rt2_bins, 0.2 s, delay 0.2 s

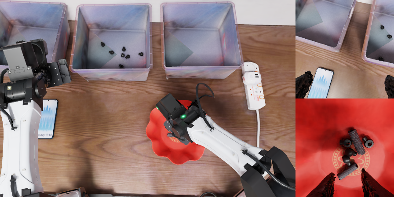R 260 -74 63, 18 -4 -98, -66 -74 -9, 32. L 390 345 250, 62 15 -77, 23 -97 0, 89. Camera 57 45 914, 35 0 -94, 2 -100 1

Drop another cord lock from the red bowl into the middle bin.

0 128 128 128 128 128 128 163 128 128 128 128 128 128 0
